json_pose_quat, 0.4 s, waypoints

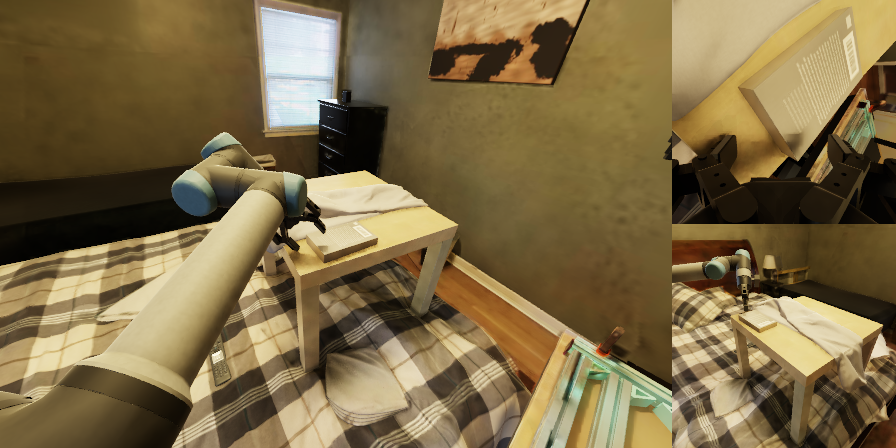R 435 -547 431, -44 -49 -75, -48 -58 66, 80. Camera -2 -247 793, 64 -57 -51, -64 -77 5
{"arm": {"position": [0.435, -0.547, 0.431], "rotation": [0.328, 0.879, -0.321, -0.129], "gripper": 0.080}}

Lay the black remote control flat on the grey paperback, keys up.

{"arm": {"position": [0.501, -0.408, 0.342], "rotation": [0.209, 0.938, -0.218, -0.173], "gripper": 0.081}}
